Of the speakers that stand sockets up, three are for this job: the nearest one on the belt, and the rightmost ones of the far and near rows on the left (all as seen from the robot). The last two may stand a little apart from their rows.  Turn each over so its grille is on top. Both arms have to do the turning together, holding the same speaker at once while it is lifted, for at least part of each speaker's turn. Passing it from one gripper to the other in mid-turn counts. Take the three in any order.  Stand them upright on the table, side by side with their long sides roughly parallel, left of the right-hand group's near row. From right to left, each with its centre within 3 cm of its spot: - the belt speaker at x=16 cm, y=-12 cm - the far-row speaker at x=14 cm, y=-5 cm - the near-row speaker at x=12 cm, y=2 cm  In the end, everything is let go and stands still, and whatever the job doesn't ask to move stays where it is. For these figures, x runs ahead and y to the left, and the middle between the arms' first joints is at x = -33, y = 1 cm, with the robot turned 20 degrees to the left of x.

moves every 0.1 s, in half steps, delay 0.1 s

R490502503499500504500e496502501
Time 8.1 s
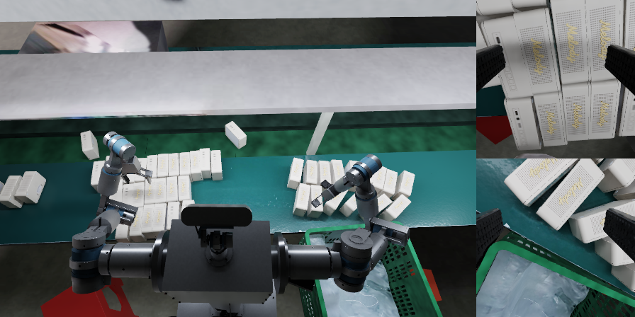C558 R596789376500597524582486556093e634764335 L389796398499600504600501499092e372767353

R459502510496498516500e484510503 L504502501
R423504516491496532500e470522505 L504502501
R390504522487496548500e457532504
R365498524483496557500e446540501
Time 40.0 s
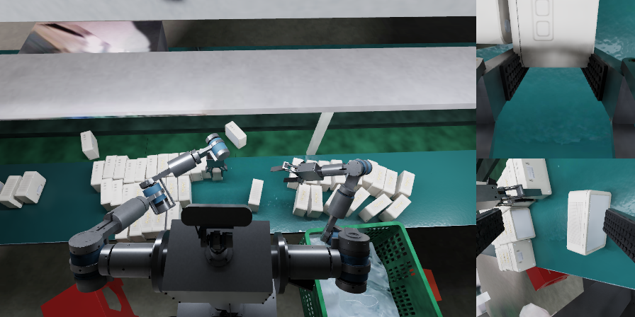C558 R545782402432567529566574487092e596783333 L476827426499600508599500510046e418745369

L498500501500500500460
L522474498499502498490
L543450496498502494490
L558430492500502487490
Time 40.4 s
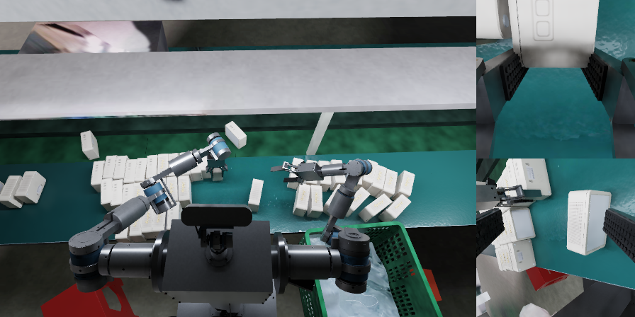C558 R545782402432567529566574487092e596783333 L480823425501600507600498510046e419744370

L565420487500502485490
L555440480499502475490
L541458476500504465490
L525474472498504465490
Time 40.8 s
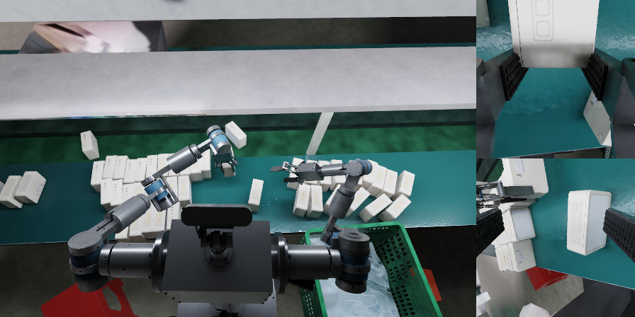C558 R545782402432567529566574487092e596783333 L492809422517598508598483507046e418743370

L523478472498504465490e424544495
L524480474498504465490e422540491
L521478473498504465490
L521478473500504465490
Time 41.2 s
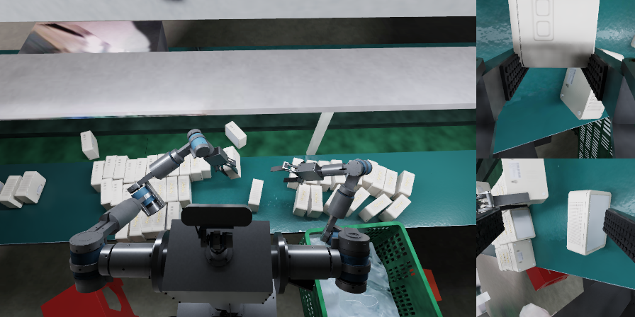C558 R545782402432567529566574487092e596783333 L497804416542590506590457505046e403754368

L523478472500504465490
L523478472498504465490
L523476472498504463490
L523476472498504463490
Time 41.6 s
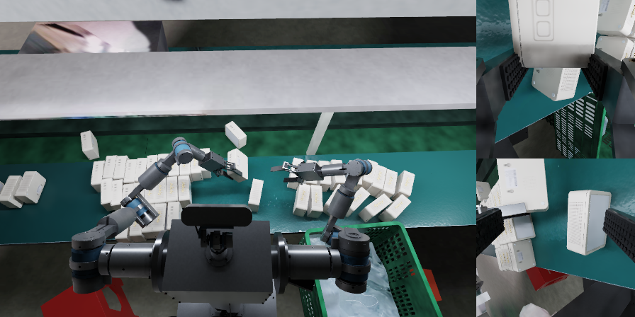C558 R545782402432567529566574487092e596783333 L503799410566575503575434502046e394766359

L525476472498504465490
L525476472498504465490
L525476472498504463490
L523476472498504463490
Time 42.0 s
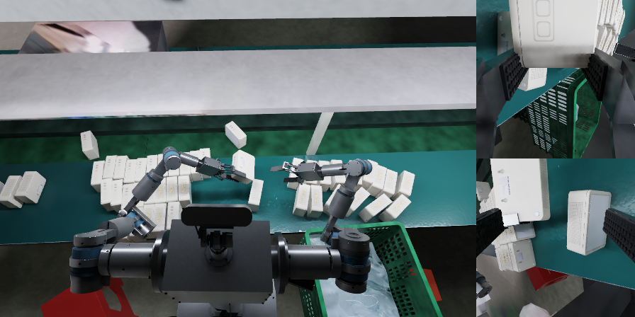C558 R545782402432567529566574487092e596783333 L509793404584555500555416500046e390776348

L523474472498504463490
L525474472498504463490
L525474470498504465490
L523474471496504466490
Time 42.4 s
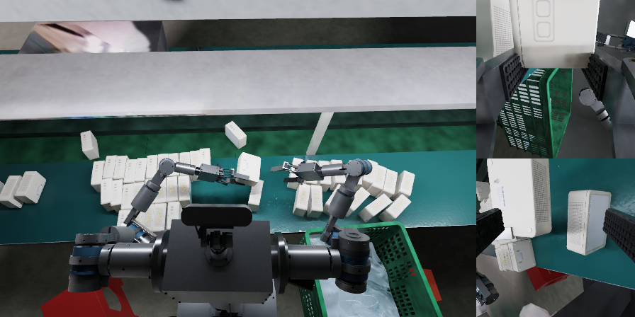C558 R545782402432567529566574487092e596783333 L514788397595530496530405499046e391784337

L525474472496504464490
L522474477497504468490
L517478480498504471490
L509486489500502485490
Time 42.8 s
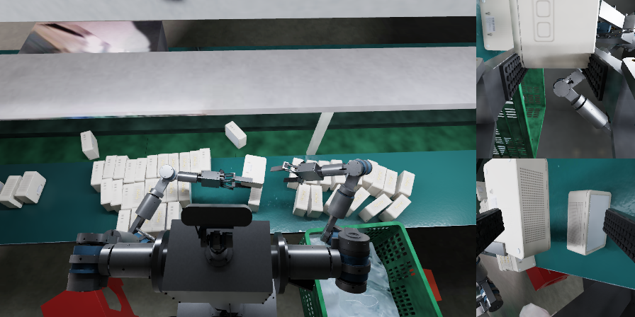C558 R545782402432567529566574487092e596783333 L519783392600505493505400500046e396789329

L503494497e492500500
Le488500503
hold
hold
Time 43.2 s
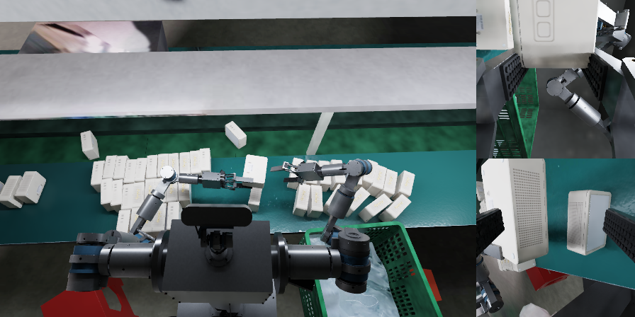C558 R545782402432567529566574487092e596783332 L520782391600501493501400501046e396789329

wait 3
R492500500503500510494
R484500503504500522494
R480502504505500532495
R478502504506500536500
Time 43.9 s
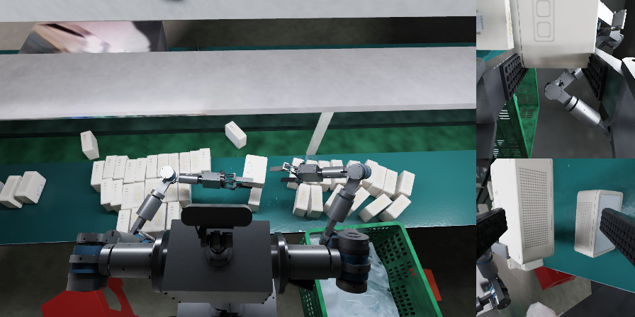C558 R542781402423555531555583491086e593787326 L520782391600501493501400501046e396789329

R476502503504500536500
R476502505504500536500 Le483498505
R476502505504500536500 Le481498506
R476500503505498538500
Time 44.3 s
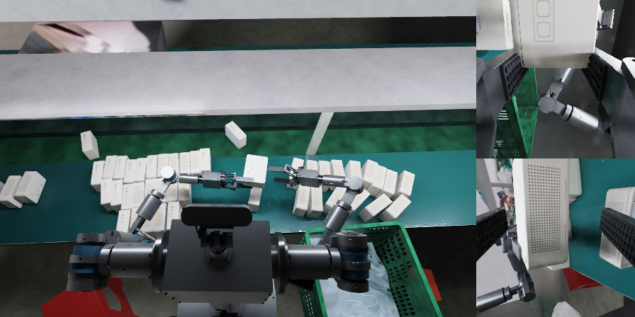C558 R537782403412534532534594494086e587791317 L520782391600501492501400501046e395789329

R478500504507498538500
R478500504506500536500
R478500504502500529487
R477498507502500520487
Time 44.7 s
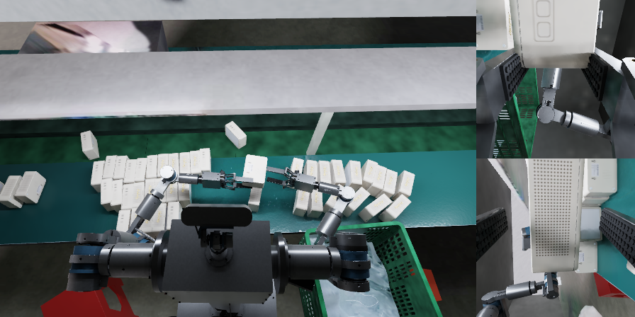C558 R532782404405506532506600499082e579792312 L520782391600501493501400501046e394788330

R477498507501500510491
R475500507 Le487498504
R487500504501500502460 Le487498504
R496500501501500502460
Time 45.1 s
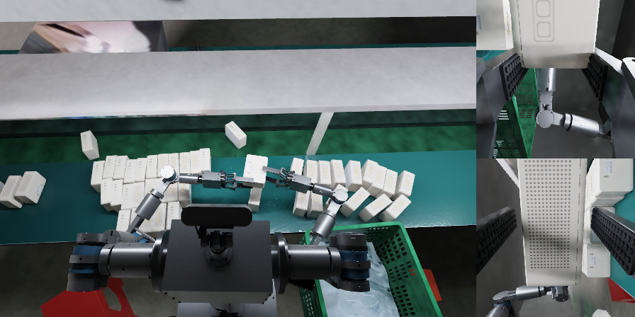C558 R528782406405501532501600500067e576792311 L520782391600501492501400501046e393788330

R500500500500500500460
R500500500500500500460
R500500500500500500460
R500500500500500500460
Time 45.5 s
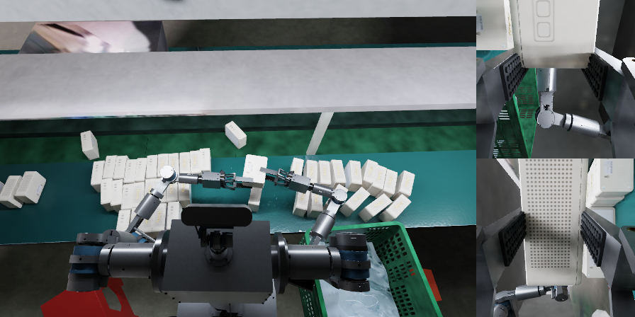C558 R528782406405501532501600500046e576792311 L520782391600501493501400500046e392788330

L500502500500500500536
L500500500500500500536
L500500500500500500532
L500500500500500500513
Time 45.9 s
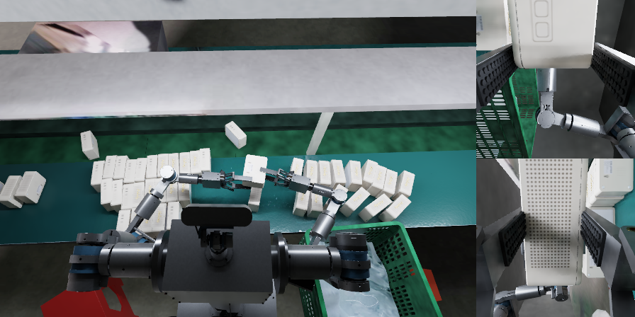C558 R528782406405501532501600500046e576792311 L520782391600501493501400500073e392788330

hold
hold
hold
hold
R510502499499500490490 L489500499502500499514
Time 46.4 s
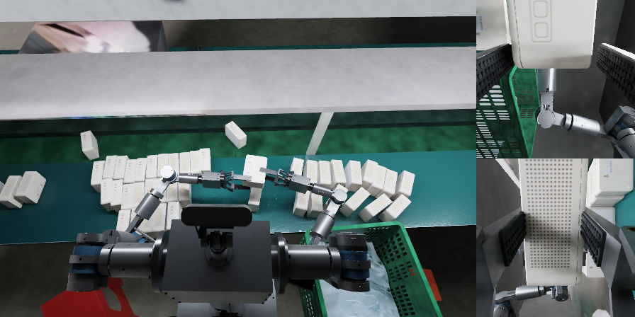C558 R528782406405501532501600500046e576792312 L520782391600501493501400500079e392788330

R520504496497500482490 L477500500504502501514
R526506497496500480490 L473502501507502502510
R526506497496502478490 L474500503507502502500
R521506494496502472490 L476500503509504502500
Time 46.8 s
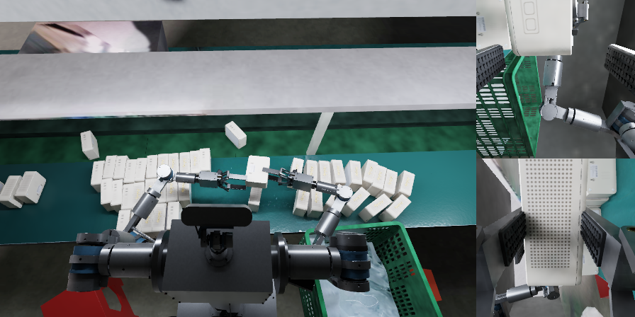C558 R532783406406513533513599497046e580792313 L516781391600502491502400496092e390788331

R517508493494500466490 L476498505511504503500
R515510494494500464490 L480494510516506504500
R510510493496500464490 L485492513520508505500
R508510493495500462490 L493488519525508507500
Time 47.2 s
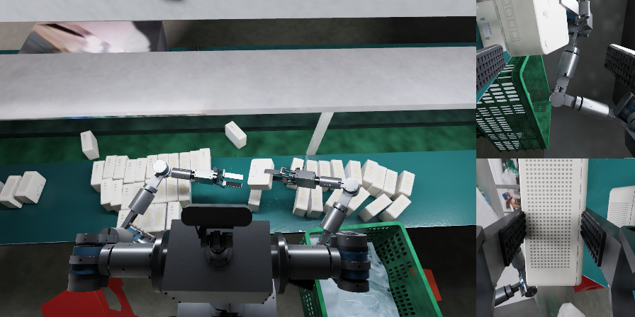C558 R535785404413537532537593492046e586791317 L511780393599505487503401485092e388785335

R510508493495500462490 L498488521527510507500
R511506495496500464490 L498486521527510507500
R511508495494502464490 L500484521527510507500
R511508495495502462490 L500486521529510508500
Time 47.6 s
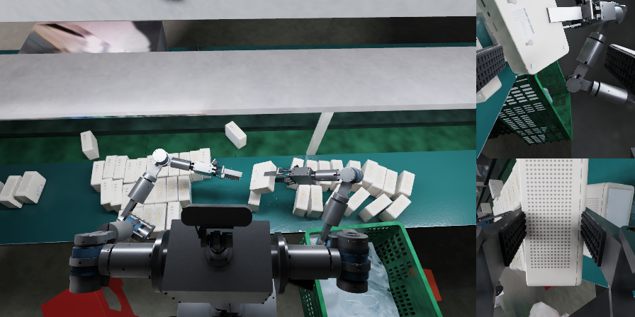C558 R537787402427562529561578488046e590787326 L510778398598513483507407465092e388779345

R510508493495500462490 L498486523529510508500
R511506495494500464490 L498484523529510506500
R511506495494500464490 L500484521527510507500
R510506493495500462490 L500486521528510509500
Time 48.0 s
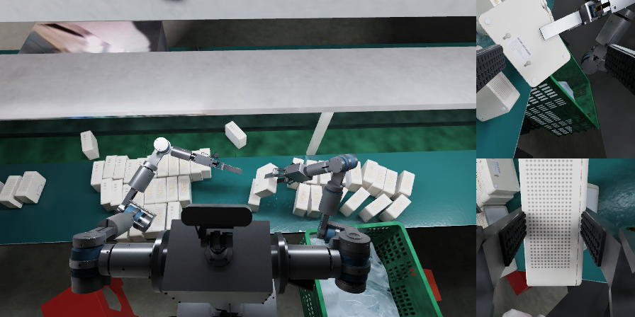C558 R540789400447581526580557484046e591781338 L510775402595523479508417445092e389771354

R510506493495500462490 L498486523529510508500
R511506495493500462490 L498486523529510506500
R509506495494502464490e490456551 L500486521527510507500
R509504495496502464490e488458545 L500486521527510507500
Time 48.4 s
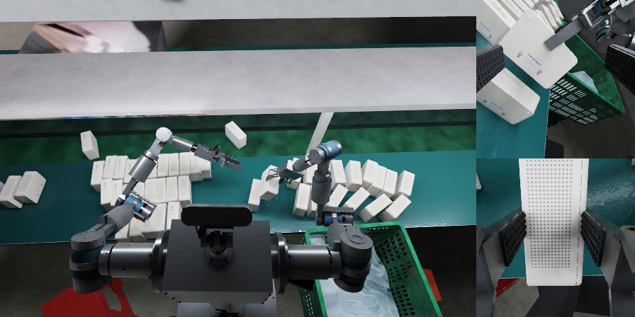C558 R542790398473594522593531481046e589772349 L509772407592533478507432427092e391762362

R513504494495500462490 L498484523529510506500
R511506495494500466490 L498486521527510507500
R507508496496500472490 L500486521525510507500
R503516497497500482490 L499488519525508507500
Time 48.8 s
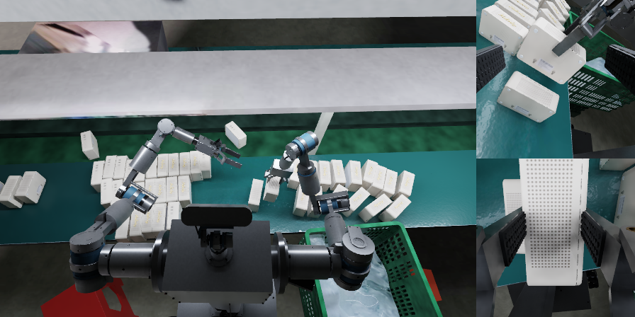C558 R544792397498598518598506480046e585765357 L509769412588542479503449414092e392754367

R502522499498500492490 L499488517523508506500
R502526499 L498490515520508505500
R502526499 L500490515518506505500
R502526499 L500492513516506506500
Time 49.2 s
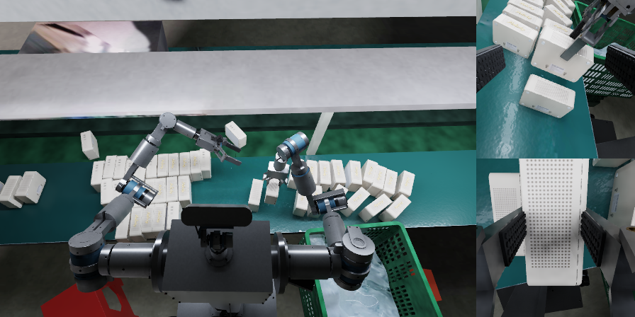C558 R545797396503599516598500480046e583766357 L509767415585549481500464407092e394748371

R501526502 L500494513516506504500
R501526502 L500494513513504502500
R500526500 L499494511511504503500
R502526499 L498494509511504503500
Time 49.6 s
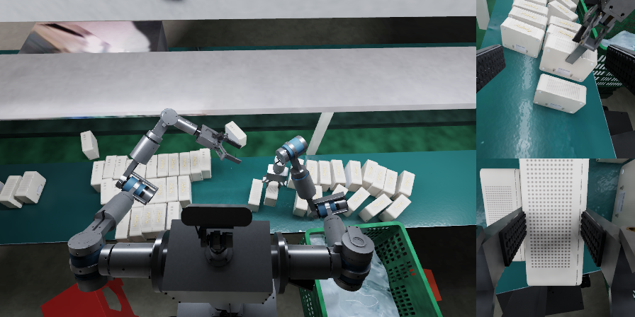C558 R544802396503599516598500480046e585769354 L509766418583554483497475403092e395744372

R502526499 L500494508511504503500
R502524499 L500496506511504503500
R500522500 L500496506509502502500
R500520500 L500496506507502502500
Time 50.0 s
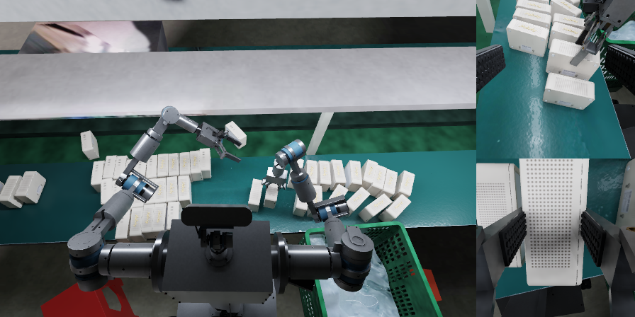C558 R544808396503599516598500480046e586772351 L509765420581557485495482402092e395742373

R502518499 L500496506507502502500
R502516501 L500498506507502502500
R501514502 L499498504507502502500
R500512500 L499498504504502501500
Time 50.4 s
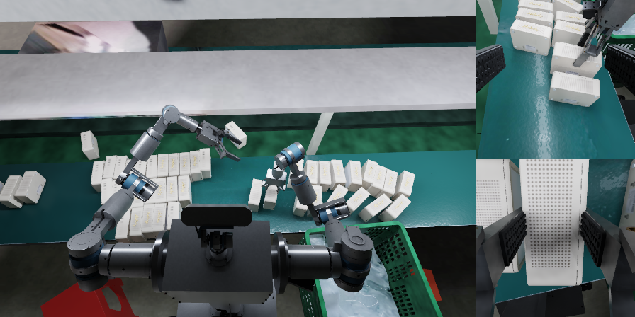C558 R545811396503599516598500480046e587774349 L508764421580559487493487401092e395741374

R502512499 L499498504504502501500
R502512501 L499496504505502503500
R501510502 L499498504505502503500
R500508500 L501498504504502501500
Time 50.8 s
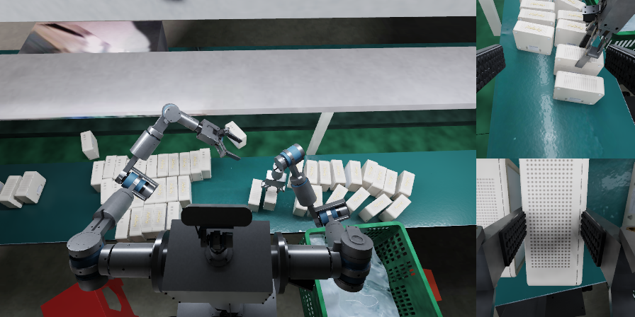C558 R545814396503599516598500480046e588775348 L508763422579560488491492401092e396739375

R502508499 L499498504504502501500
R502508501 L499496504506502500500
R501508502 L499498504506502500500
R500508500 L499498504505502503500
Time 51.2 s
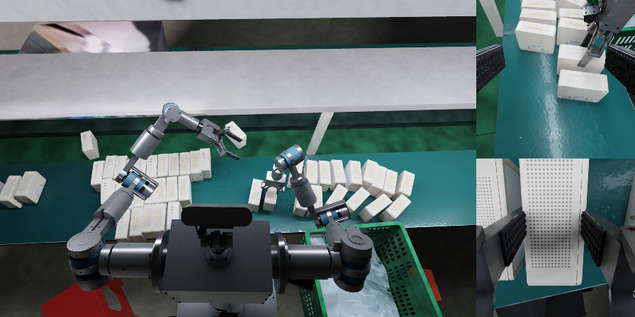C558 R545816396503599516598500480046e588776347 L508763422579561489490496401092e396738375

R502506499
R502504499 L501498502504500501500
R500504500
R501504502 L499500502
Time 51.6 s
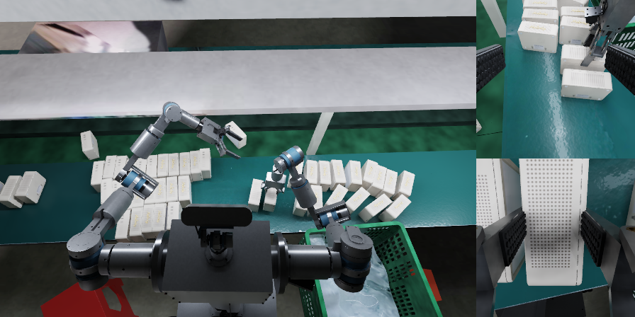C558 R545817396503599516598500480046e588776346 L509762423578562491489499401092e396737375

R501504502 L499498502502502499500
R500504500
R502504499
R502506501
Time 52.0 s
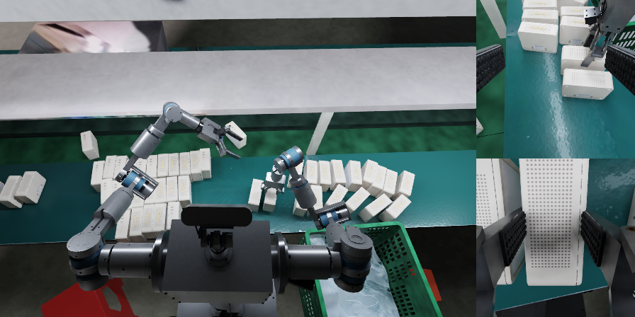C558 R545818396503599516598500480046e588777346 L509762423578562491488500401092e396737375

R501504502
R500504500
R500504500
R501504502
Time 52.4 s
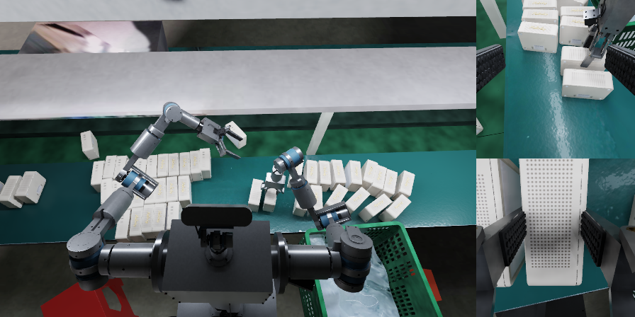C558 R544819396503599516598500480046e589777345 L509762423578562491488500401092e396737375

R502504501
R502502499
hold
hold
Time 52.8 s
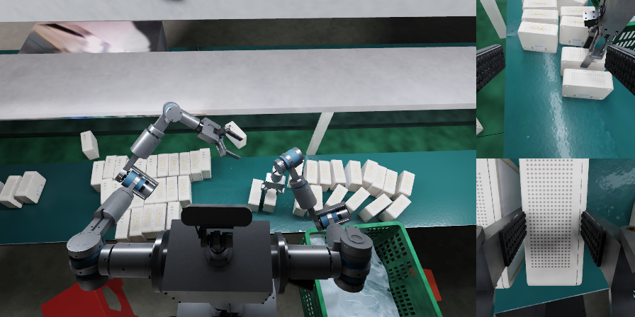C558 R545819396504599516598500480046e589777345 L509762423578562491488500401092e396737375

hold
R501502502
R500504500
R500504500
R500504500
R502504499
R502504499
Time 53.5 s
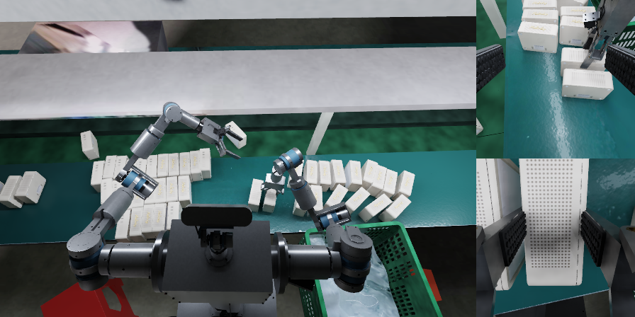C558 R545820396504599516598500480046e589778345 L509762423578562491488500401092e396737375

R501504502
R501504502
R500504500
R500504500
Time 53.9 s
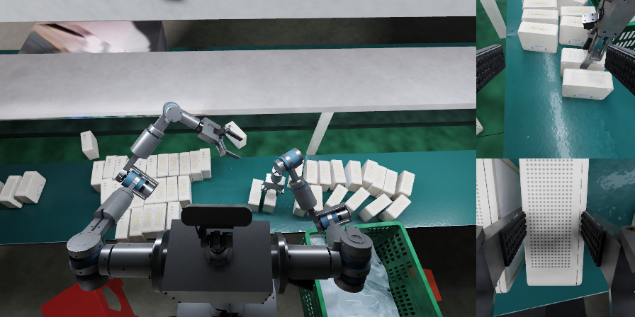C558 R545821396504599516598500480046e589778344 L509762423578562491488500401092e396737375

R500506500
R500504500
R500500500
hold
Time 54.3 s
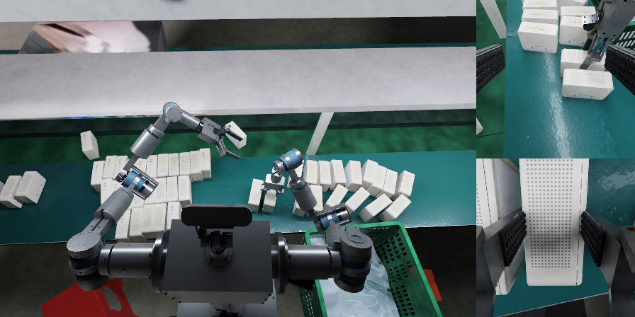C558 R544821396504599516598500480046e589778344 L509762423578562491488500401092e396737375

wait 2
R500502500500500500517
R500502500500500500517
R500500500500500500516
R500500500500500500505
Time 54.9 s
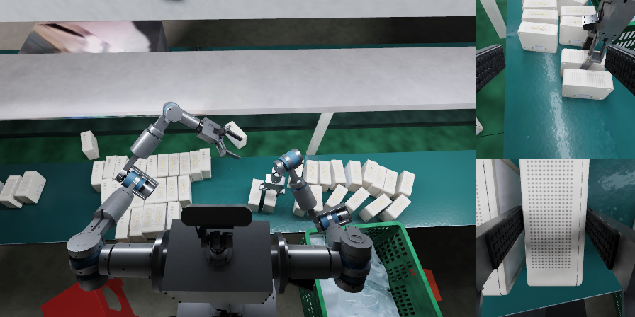C558 R544822396503599516598500480059e589778344 L509762423578562491488500401092e396737375

hold
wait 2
R499460504
R500420506502498501500
R490420536516488504532
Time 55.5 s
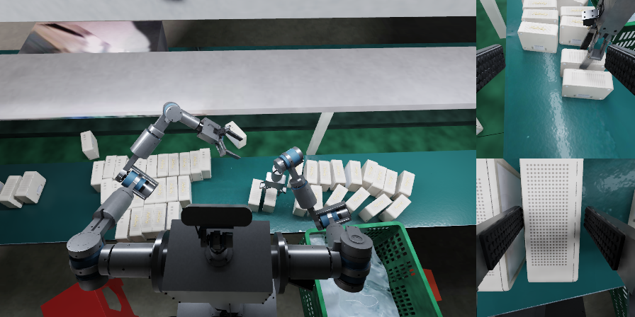C558 R545816397504599517598500480061e589776346 L509762423578562491488500401092e396737375

R482434561524478503532
R484444565526478505521
R485448563526478505506
R493472533513488502500
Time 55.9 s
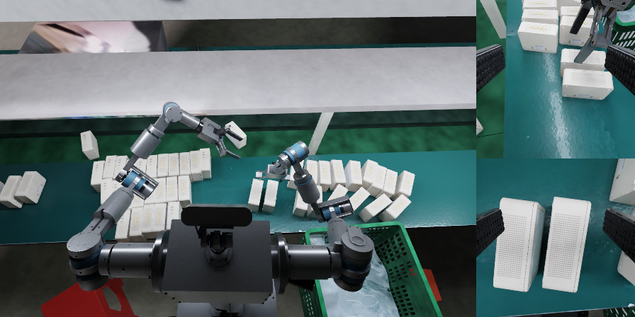C558 R541802409497594533600505496092e590771352 L509762423578562491488500401092e396737375

R498492509
hold
Re494506495
R497502503501498502500e501502498
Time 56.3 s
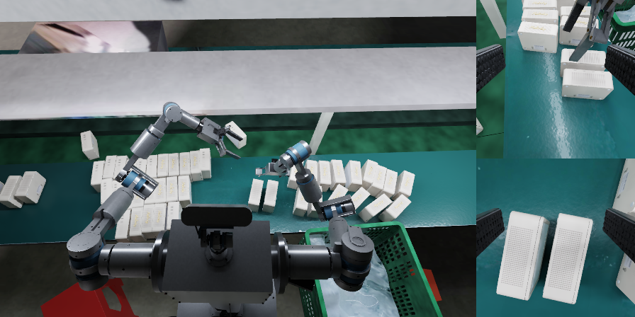C558 R541799412495593537600506499092e592770352 L509762423578562491488500401092e396737375

R485504513501494504500e504500501
R470506527502486506500e498500501
R455508540504480507500e494502500
R444510550505478511500e491502498
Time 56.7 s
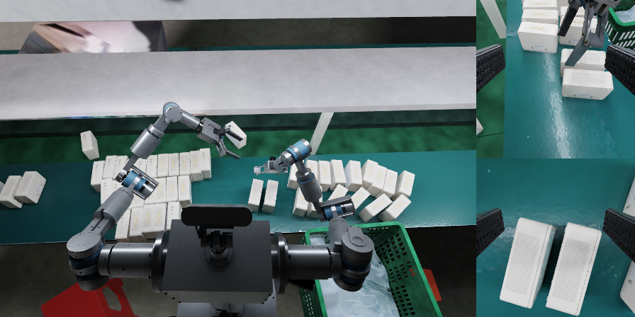C558 R537801416489592537599509507092e591771352 L509762423578562491488500401092e396737375

R436512560508474512500e491502498
R431512570510472514500e489504497
R429510577513472517500e489504497
R428510581518474518500e488504495
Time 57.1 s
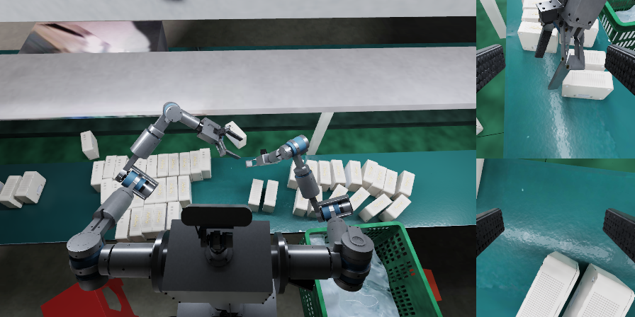C558 R520803433470587540593517532092e589771352 L509762423578562491488500401092e396737375

R434510588520476517500e486504496
R445512591523480514500e487504498
R456512594525484514500e486504496
R467514595526488511500e486504496
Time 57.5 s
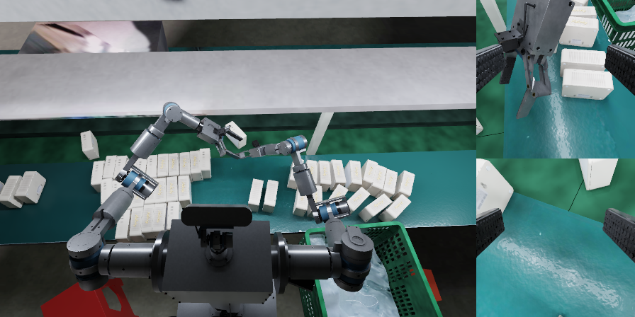C558 R509806450455576547585520549092e587772351 L509762423578562491488500401092e396737375

R481516591528492509500e487504498
R494518587526496505500e487504498
R507522581524500503500e487502498
R513522573523502500500e489502497
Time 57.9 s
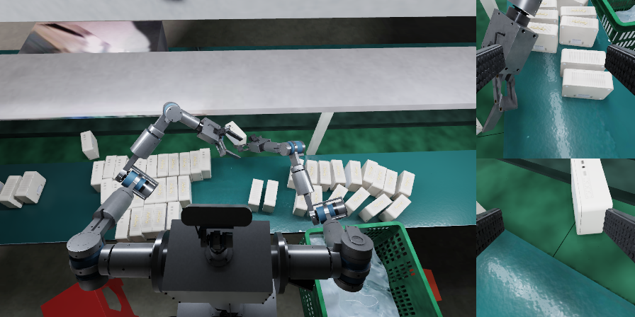C558 R506810470449563558581512558092e584773350 L509762423578562491488500401092e396737375

R520524563520504498500e489502499
R524522553518504497500e491502498
R524522541512504497500e493500498
R519516528508504498500e494500500
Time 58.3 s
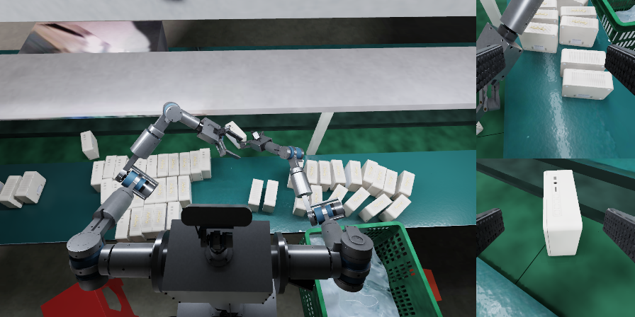C558 R511815483451555568582502558092e582774349 L509762423578562491488500401092e396737375

R511508516506504498500e497502497
R504502505e499502498
hold
hold
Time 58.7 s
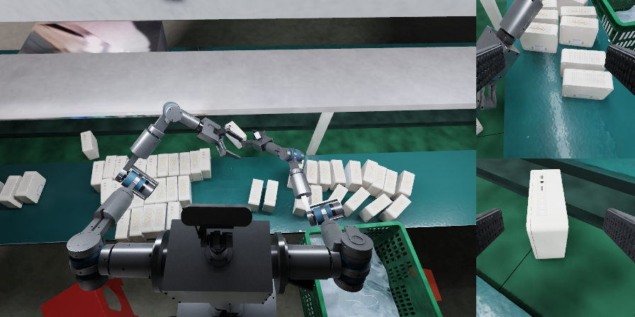C558 R513817486453553570583499556092e581774349 L509762423578562491488500401092e396737375

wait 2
R492508502
R487518506500504500500
R486520508500506500500
R486520508500506500500
